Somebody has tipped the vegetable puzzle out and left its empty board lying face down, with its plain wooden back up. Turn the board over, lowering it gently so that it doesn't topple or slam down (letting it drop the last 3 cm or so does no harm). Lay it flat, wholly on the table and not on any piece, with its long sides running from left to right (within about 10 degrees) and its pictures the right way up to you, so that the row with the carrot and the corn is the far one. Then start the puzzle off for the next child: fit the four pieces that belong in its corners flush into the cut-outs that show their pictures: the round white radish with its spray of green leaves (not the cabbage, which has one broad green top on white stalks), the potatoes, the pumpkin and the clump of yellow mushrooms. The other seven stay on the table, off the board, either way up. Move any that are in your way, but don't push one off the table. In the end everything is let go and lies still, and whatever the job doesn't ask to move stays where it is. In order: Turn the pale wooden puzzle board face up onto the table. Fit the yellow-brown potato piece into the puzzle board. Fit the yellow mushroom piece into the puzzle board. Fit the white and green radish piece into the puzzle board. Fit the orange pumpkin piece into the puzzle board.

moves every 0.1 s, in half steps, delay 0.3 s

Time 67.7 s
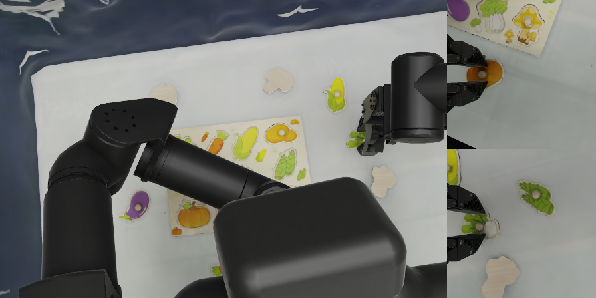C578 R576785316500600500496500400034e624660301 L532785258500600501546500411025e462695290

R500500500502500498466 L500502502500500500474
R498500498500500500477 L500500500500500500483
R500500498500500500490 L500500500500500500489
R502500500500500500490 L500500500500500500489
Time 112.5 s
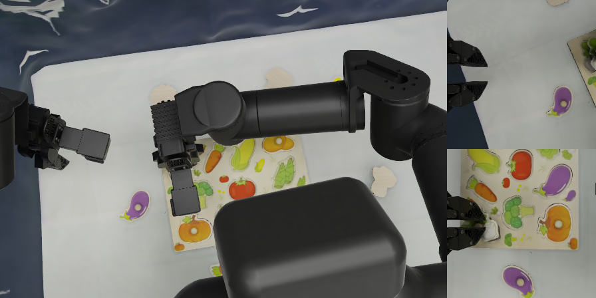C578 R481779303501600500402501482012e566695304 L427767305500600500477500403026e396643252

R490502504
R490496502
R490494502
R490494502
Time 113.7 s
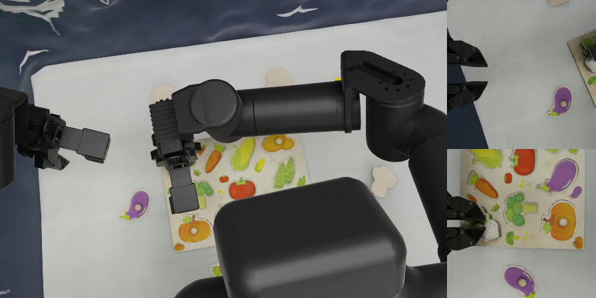C578 R480781304500600500402500481012e564695303 L427767305500600500477500403026e396643252

R500506496
R500508496
R502508496
R502508498
R500510498
R500510498
R500508496
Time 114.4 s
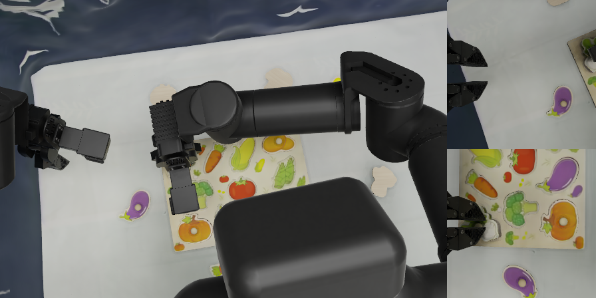C578 R480782304500600500402500481012e564695303 L427767305500600500477500403026e396643252

R502508496
R502510496
R502508496
R500504496
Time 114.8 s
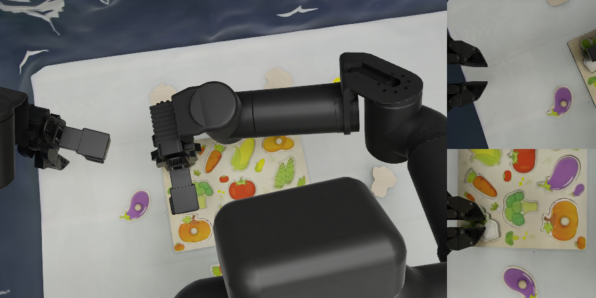C578 R480783304500600500402500481012e564695303 L427767305500600500477500403026e396643252

R500504496
R500504496
R502504498
R502504498
R502502498
R502502498
R502504498
R502502498
R502502498
R502502498
R502502498
R502502496
R502504494
R504504492
R504502492
R506502494
R506502496
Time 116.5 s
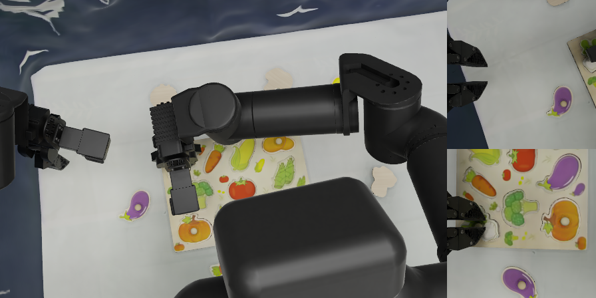C578 R480783304500600500402500481012e564696303 L427767305500600500477500403026e396643252

hold
hold
hold
hold
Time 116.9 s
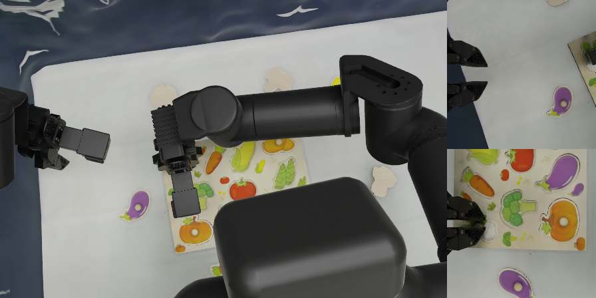C578 R480784303500600500402500481012e564696303 L427767305500600500477500403026e396643252

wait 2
R498500502
R498502502
hold
R498502500
R498502500502500500516
R498502500502500500516
R498476498500498500513
R498450498500498500505
R525436513
R557438527
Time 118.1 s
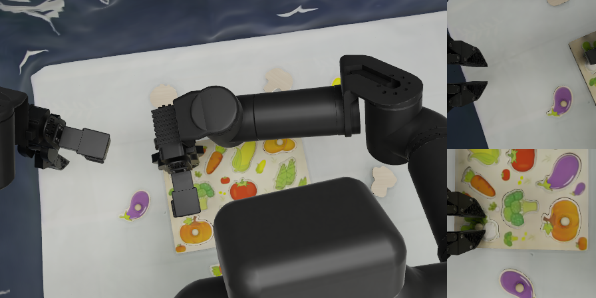C578 R481784303501600500402501481023e565696303 L427767305500600500477500403026e396643252

R573462533
R569480531
R571490527
R569488527
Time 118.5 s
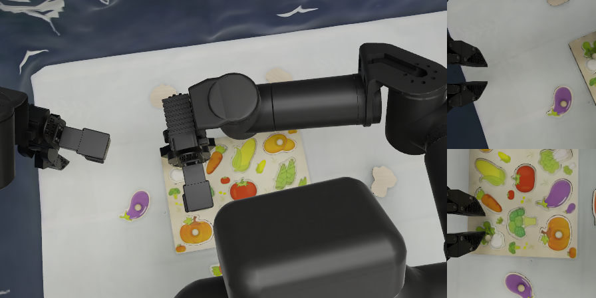C578 R488773305501600500402501480026e573693306 L427767305500600500477500403026e396643252

R569488527
R569488527
R569490529
R569490527
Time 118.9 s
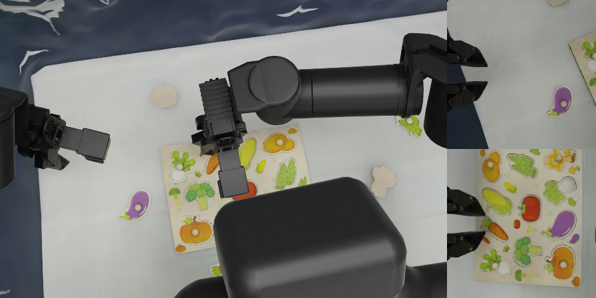C578 R502771310501600500402501480026e587690307 L427767305500600500477500403026e396643252

R571488527
R571488527
R569488529
R569488529
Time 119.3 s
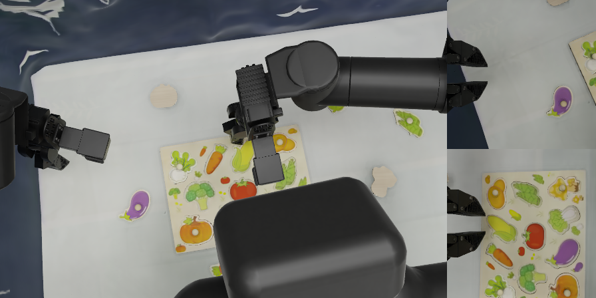C578 R516769315500600500402500480026e599686306 L427767305500600500477500403026e396643252

R567488527
R561490525
R549492520
R539492518
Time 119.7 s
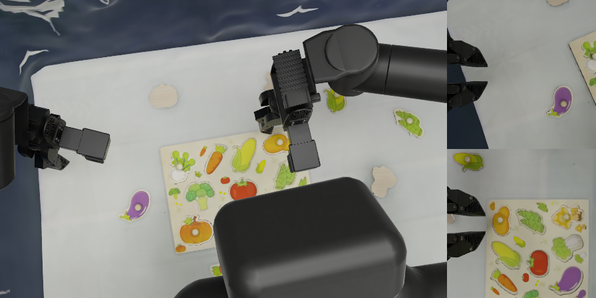C578 R530768320500600500402500480026e610681304 L427767305500600500477500403026e396643252

R527494513
R524494511
R520494511
R520494511
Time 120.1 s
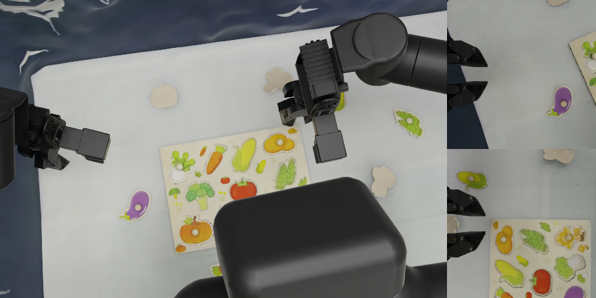C578 R539766324500600500402500480026e616678302 L427767305500600500477500403026e396643252

R516496509
R516496509
R516496509
R516496509
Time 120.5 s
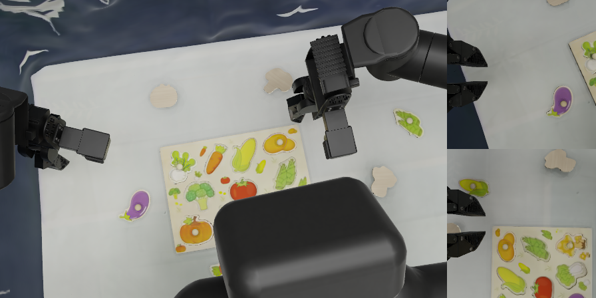C578 R543766325500600500402500480026e619677301 L427767305500600500477500403026e396643252

R512496507
R506498504
R502498504
R500498504
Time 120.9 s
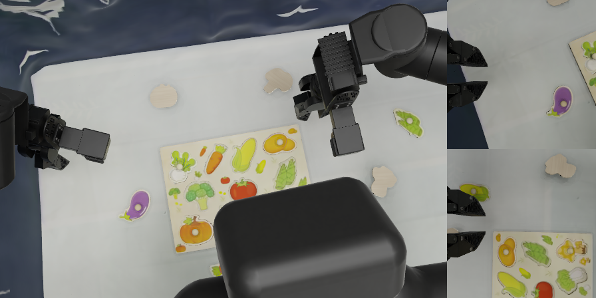C578 R546766326500600500402500480026e620676300 L427767305500600500477500403026e396643252

hold
hold
hold
hold
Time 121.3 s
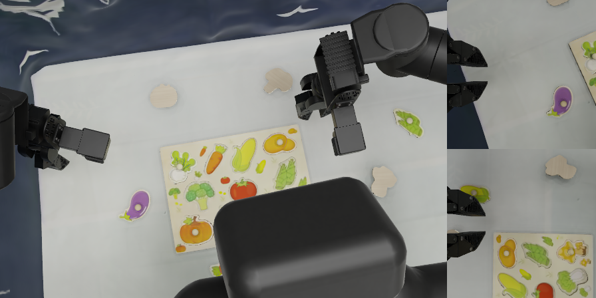C578 R546766326500600500402500480026e621676300 L427767305500600500477500403026e396643252

hold
hold
hold
hold
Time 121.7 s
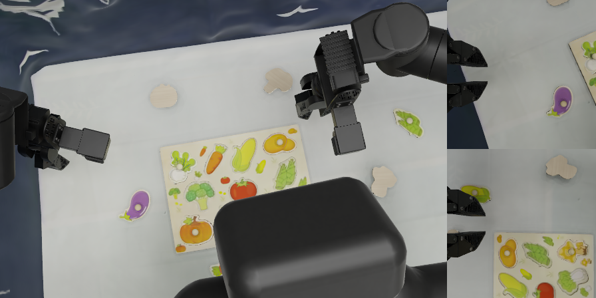C578 R546765327500600500402500480026e621676300 L427767305500600500477500403026e396643252

hold
hold
hold
hold
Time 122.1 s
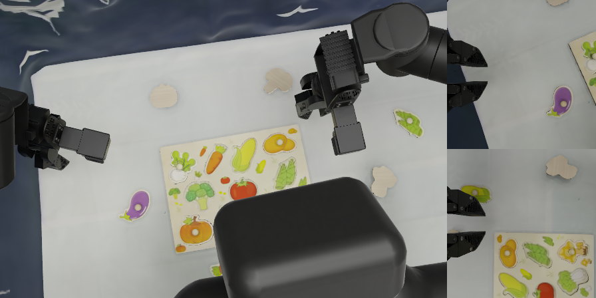C578 R546765327500600500402500480026e621676300 L427767305500600500477500403026e396643252

done
